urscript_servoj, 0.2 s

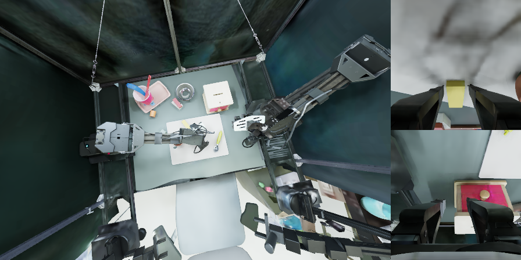R joints 30 -18 45 -26 79 -50, -3 -266 130, 50 1 -87, -1 100 0, 30. L joints -10 40 -13 22 81 46, 11 19 19, 41 21 -89, -45 89 0, 33. Camera -122 3 715, 16 -3 -99, -20 -98 0
servoj([0.5206, -0.3071, 0.7851, -0.4611, 1.3828, -0.8763]) # right
rq_move(131) # right
servoj([-0.1675, 0.7048, -0.2308, 0.3760, 1.4169, 0.7985]) # left
rq_move(117) # left

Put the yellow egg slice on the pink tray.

rq_move(130) # right
servoj([-0.1622, 0.7017, -0.2366, 0.3776, 1.4211, 0.8053]) # left
rq_move(217) # left
